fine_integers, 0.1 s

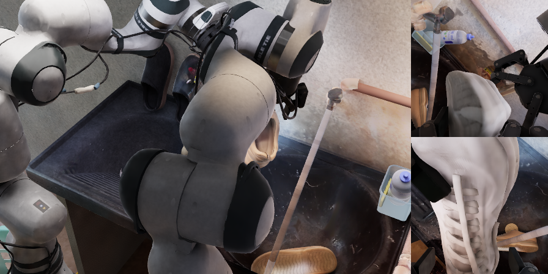R 440 -150 320, 6 22 -97, 66 -74 -13, 89. L 500 -86 358, -19 -86 -47, -64 -26 73, 62. Camera -465 -487 1085, 66 37 -65, 49 -87 0
43980,-14977,32018,-27567,-10308,-1968,8870,50017,-8606,35802,19010,-8205,2386,6201

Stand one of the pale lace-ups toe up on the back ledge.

44070,-14452,30513,-27665,-10380,-2316,8912,50017,-8606,35802,19010,-8205,2386,2561
